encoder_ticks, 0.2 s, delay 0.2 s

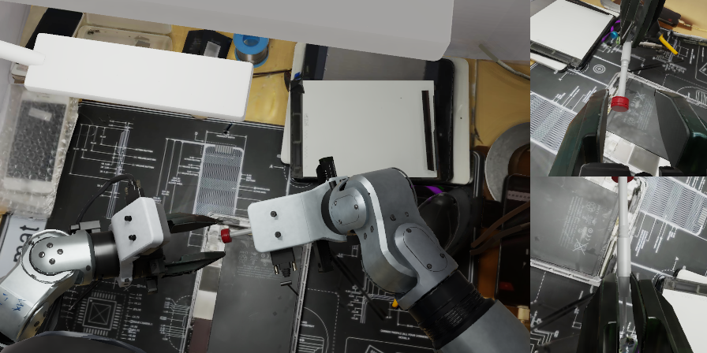R joints -66 -55 52 -7 5 19 71, 280 -78 87, 1 40 -91, 91 37 17, 8. L joints -13 28 -9 -33 -18 43 -44, 239 11 97, 37 -86 -34, -90 -43 11, 33. Camera 121 -73 819, 27 5 -96, 19 -98 0
1297,1418,2634,1972,2104,2261,2851,8,1900,2367,1941,1670,1847,2540,1543,33

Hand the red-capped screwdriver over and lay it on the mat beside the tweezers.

1267,1409,2643,1928,2077,2245,2869,0,1900,2367,1941,1670,1847,2540,1543,33
